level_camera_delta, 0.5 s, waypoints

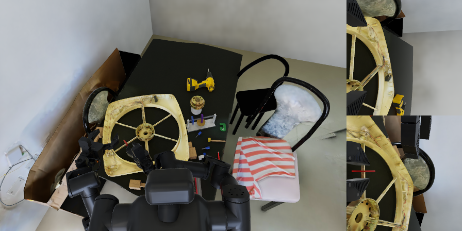R -257 1031 500, -57 44 69, 78 3 63, 25. L -375 965 571, 25 27 93, 97 -2 -25, 108. Camera 1185, -1 82 57, 100 2 0

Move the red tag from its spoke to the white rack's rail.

R446560562490499493501
